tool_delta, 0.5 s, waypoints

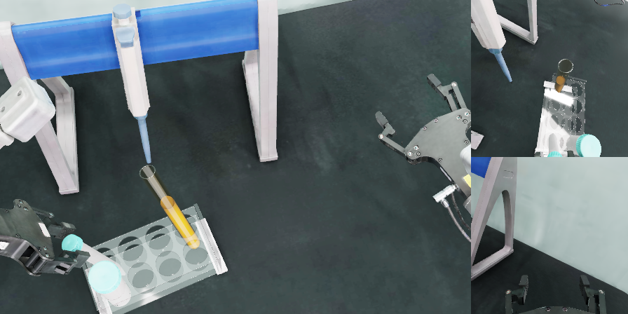R 215 645 358, -50 7 86, 81 -33 49, 70. L -188 649 182, 55 83 8, 53 -27 -80, 36. Camera 775, 0 91 41, 100 0 0

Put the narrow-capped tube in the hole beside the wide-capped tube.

L503501501501500500474
